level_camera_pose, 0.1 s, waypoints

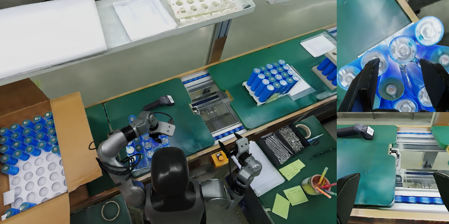R 271 903 345, -43 28 86, 90 3 44, 82. L -37 884 346, 33 94 -11, -30 -1 -95, 47. Camera 1059, -1 88 48, 100 1 0
R568726336457528586590503544082 L491721337533594489470499405047

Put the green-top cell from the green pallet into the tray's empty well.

L486721340535593495489499401047
